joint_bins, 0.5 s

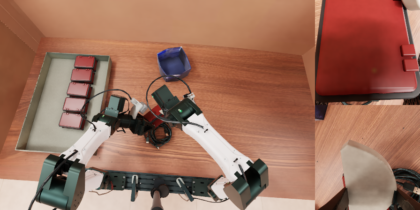R joints 43 97 84 -60 13 97, 306 -32 170, 36 1 -93, -78 -54 -31, 45. L joints -12 84 41 -23 51 9, 255 64 107, 10 -81 -58, -57 -53 64, 72. Camera 74 20 893, 33 1 -94, 7 -100 1

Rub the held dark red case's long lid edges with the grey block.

157 128 128 128 130 128 0 128 128 128 126 122 112 87
